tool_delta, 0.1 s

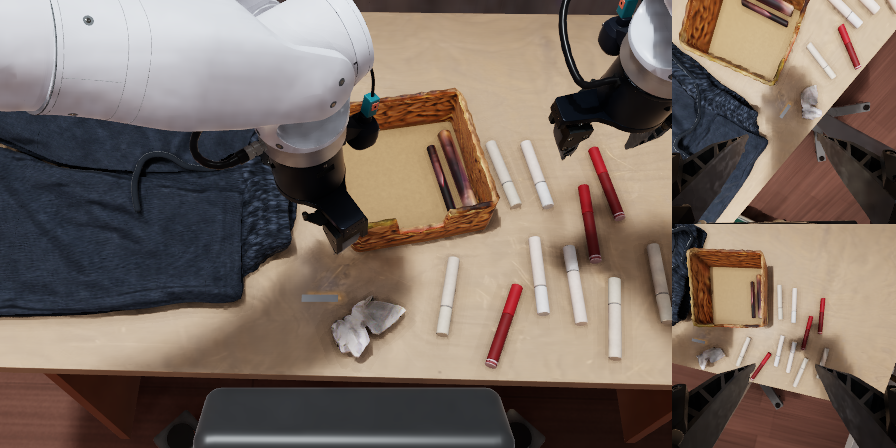R 260 618 429, -2 99 11, 98 0 20, 68. L -35 670 372, 0 100 0, 58 0 -81, 83. Camera 851, -1 88 48, 100 1 0

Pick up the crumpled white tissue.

R490495521500498502460 L507528517500500498500
